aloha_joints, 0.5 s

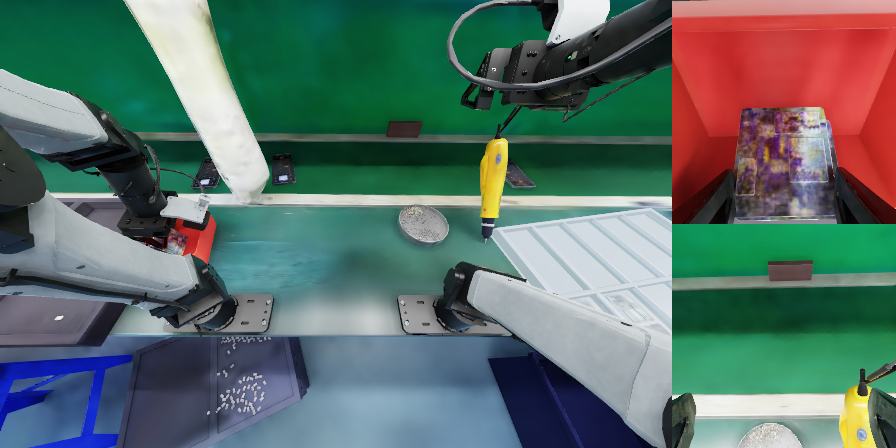R joints -18 52 65 -49 -16 -10, 277 -270 304, 82 2 -57, 2 -100 -2, 98. L joints 35 77 44 -51 -15 113, 159 395 63, -6 28 -96, -98 -21 0, 57. Camera -87 1 425, 61 0 -80, 0 -100 0
[0.610, 1.344, 0.770, -0.887, -0.264, 1.980, 0.58, -0.308, 0.915, 1.134, -0.849, -0.283, -0.177, 1.00]

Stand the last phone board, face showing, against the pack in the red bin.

[0.611, 1.344, 0.770, -0.887, -0.264, 1.981, 0.70, -0.308, 0.915, 1.134, -0.849, -0.283, -0.177, 1.00]
